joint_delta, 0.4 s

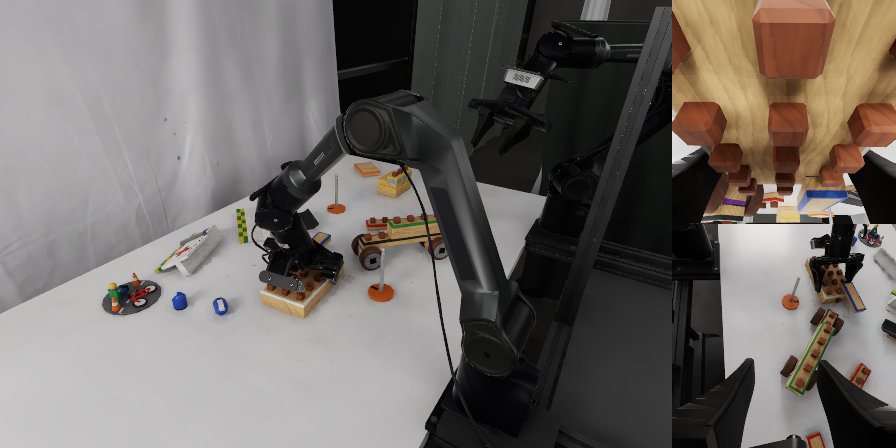R joints 27 54 -47 38 61 -67, 142 -96 262, 20 68 -70, 98 -18 11, 49. L joints -1 121 -69 -44 48 -68, 380 174 24, 7 -50 -86, 99 12 1, 95. Camera -47 715 497, 50 -73 -47, -83 -56 0

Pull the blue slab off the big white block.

R494529476498480564485 L504468487522526466459
